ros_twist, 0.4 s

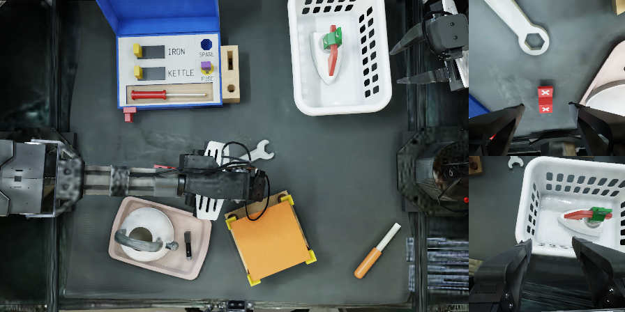R 197 -307 189, -14 63 -77, 98 21 -1, 50. L -12 100 74, 4 45 -89, -99 15 3, 54. Camera 0 -2 857, 4 1 -100, 0 -100 -1

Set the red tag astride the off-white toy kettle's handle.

right_twist: {linear: {x: 0.000, y: 0.000, z: 0.000}, angular: {x: 0.00, y: 0.00, z: 0.00}}
right_gripper: {position: 0.050}
left_twist: {linear: {x: 0.003, y: 0.015, z: -0.025}, angular: {x: 0.01, y: -0.01, z: 0.01}}
left_gripper: {position: 0.054}
